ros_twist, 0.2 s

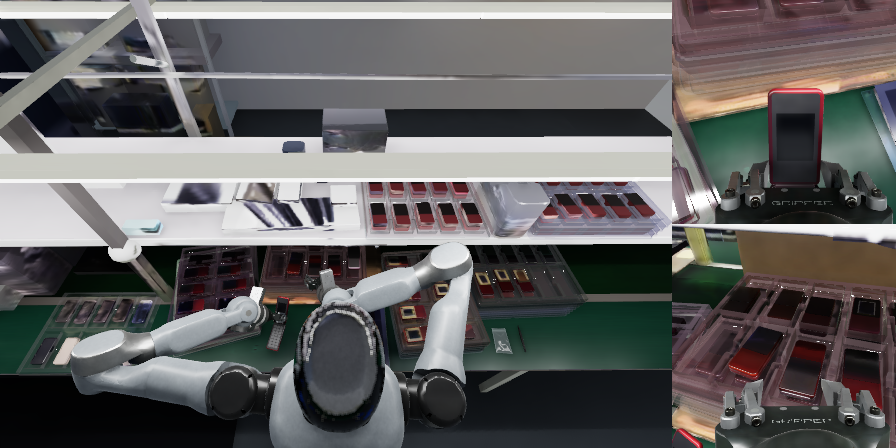R 464 103 248, 72 31 -62, 35 -93 -6, 60. L 340 239 110, 34 -23 -91, -22 -96 16, 53. Camera -127 0 1282, 63 2 -77, 4 -100 0

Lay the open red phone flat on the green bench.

right_twist: {linear: {x: 0.019, y: 0.027, z: -0.001}, angular: {x: -0.14, y: 0.05, z: -0.71}}
right_gripper: {position: 0.059}
left_twist: {linear: {x: -0.005, y: 0.059, z: -0.058}, angular: {x: 0.32, y: 0.34, z: 0.50}}
left_gripper: {position: 0.036}
